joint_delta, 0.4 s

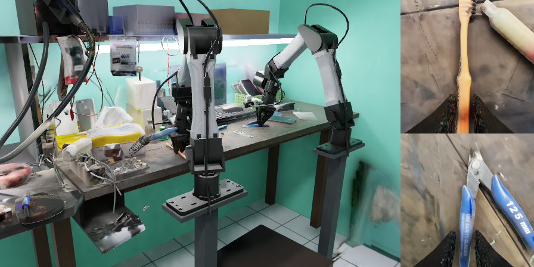R joints -7 113 72 -41 -13 -61, 381 -316 20, 15 21 -97, 82 -57 0, 23. L joints -27 102 53 -22 -6 -16, 330 162 15, 34 -5 -94, -17 -99 0, 20. Camera -567 785 416, 75 -60 -30, -62 -78 1

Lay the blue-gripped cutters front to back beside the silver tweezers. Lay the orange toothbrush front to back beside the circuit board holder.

R500511496506504506480 L501501500500502505481
